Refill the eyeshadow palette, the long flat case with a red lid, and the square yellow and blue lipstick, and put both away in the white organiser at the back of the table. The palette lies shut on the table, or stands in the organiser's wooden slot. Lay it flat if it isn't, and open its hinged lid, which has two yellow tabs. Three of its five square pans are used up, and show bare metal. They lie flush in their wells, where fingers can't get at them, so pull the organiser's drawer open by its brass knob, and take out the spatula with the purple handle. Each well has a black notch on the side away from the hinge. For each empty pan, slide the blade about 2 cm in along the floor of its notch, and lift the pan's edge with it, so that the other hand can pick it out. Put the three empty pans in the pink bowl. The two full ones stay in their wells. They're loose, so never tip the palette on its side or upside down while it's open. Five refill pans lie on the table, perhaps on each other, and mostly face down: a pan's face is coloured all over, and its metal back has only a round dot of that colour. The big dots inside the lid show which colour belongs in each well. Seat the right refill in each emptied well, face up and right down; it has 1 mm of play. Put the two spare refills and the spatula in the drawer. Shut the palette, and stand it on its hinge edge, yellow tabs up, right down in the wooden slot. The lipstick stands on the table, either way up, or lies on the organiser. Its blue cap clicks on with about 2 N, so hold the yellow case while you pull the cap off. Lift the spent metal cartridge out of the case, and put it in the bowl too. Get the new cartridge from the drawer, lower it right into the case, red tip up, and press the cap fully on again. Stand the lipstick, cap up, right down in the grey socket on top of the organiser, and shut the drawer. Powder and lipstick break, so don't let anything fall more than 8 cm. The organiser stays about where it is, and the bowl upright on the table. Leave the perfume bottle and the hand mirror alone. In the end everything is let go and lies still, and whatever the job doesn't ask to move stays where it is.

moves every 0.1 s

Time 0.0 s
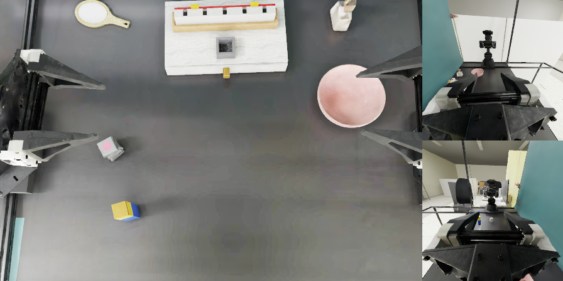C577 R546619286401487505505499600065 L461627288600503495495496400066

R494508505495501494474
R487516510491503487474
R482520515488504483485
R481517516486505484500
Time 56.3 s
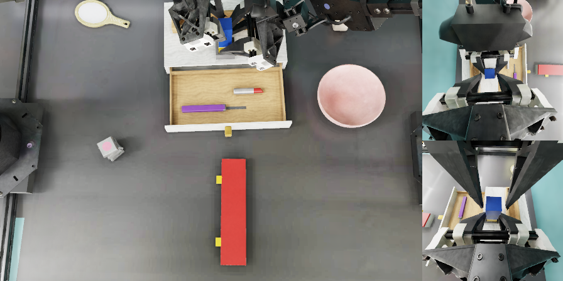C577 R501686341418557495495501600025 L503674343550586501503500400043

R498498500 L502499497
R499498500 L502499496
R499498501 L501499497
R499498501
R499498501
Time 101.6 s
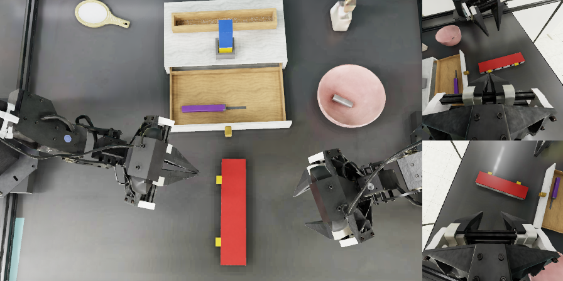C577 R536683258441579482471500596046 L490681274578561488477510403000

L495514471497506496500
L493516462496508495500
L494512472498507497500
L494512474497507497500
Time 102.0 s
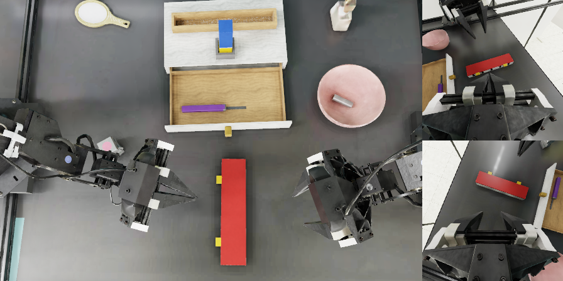C577 R536683258441579482470500596046 L489684263580556479470508405000

L494514471496507496500
L493516464495508496500
L493512472497506497500
L496513479497505498500
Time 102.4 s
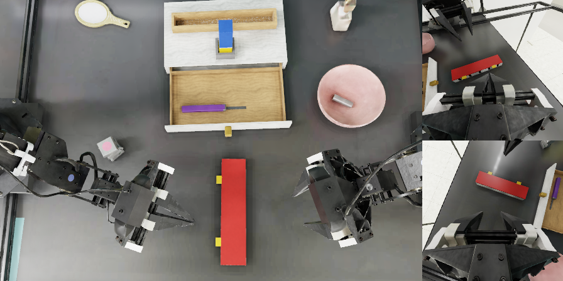C577 R536683258441579482470500595046 L487688252581551470462504407000

L498515483497504498500
L499515484497504498500
L500512483497504498500
L501508486497503498500
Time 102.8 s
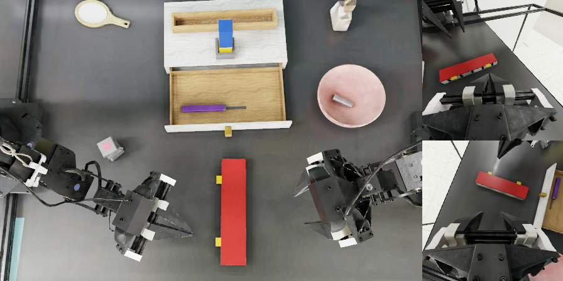C577 R536683258441579482470500595046 L487693247580549465459502409000

L503508492
L504508496
L505507498
L505507499
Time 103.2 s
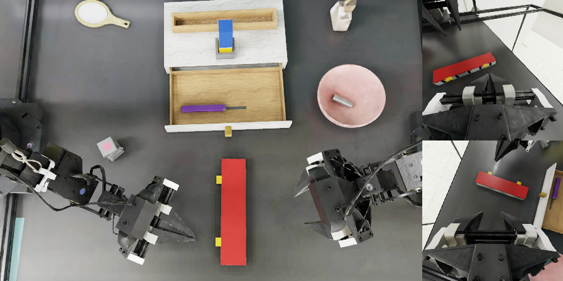C577 R536683258441579482470500595046 L488695246580548464458501409000

L505507499
L504506500
L503503500
L502501500
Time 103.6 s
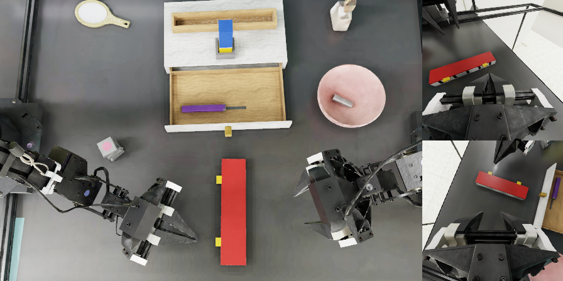C577 R536683258441579482470500595046 L488697245580548463458501409000

hold
hold
L502499501
hold
L502499501
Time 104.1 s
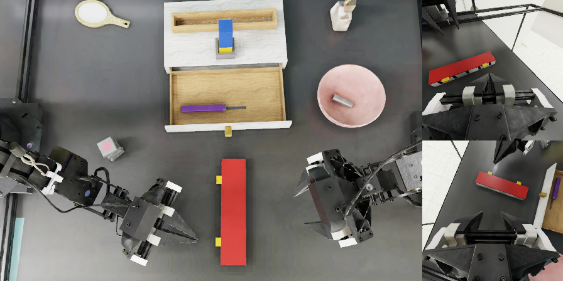C577 R536683258441579482470500595046 L489697245580548463458501409000

hold
hold
L505504502499498500500
L509507502
